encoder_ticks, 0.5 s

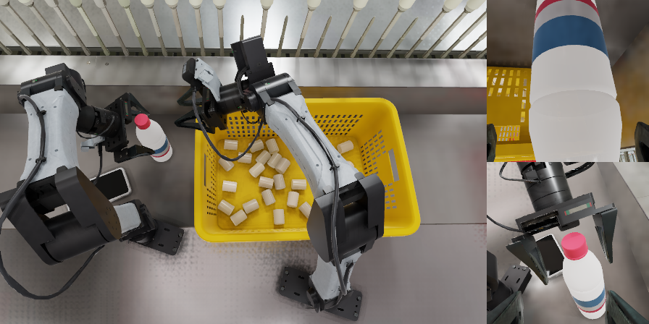R joints 42 114 99 -37 -64 -34, 250 193 253, -40 85 -34, 91 33 -23, 56. L joints 41 77 58 -77 36 -76, 209 286 160, 33 -50 -80, 86 50 4, 98. Camera -1 -7 830, 31 7 -95, 32 -95 3
2523,3349,3179,1630,1318,1658,56,2515,2928,2712,1172,2461,1180,98

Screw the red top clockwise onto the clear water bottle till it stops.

2572,3494,3418,1441,1382,1432,56,2591,3001,2619,1240,2611,1253,98
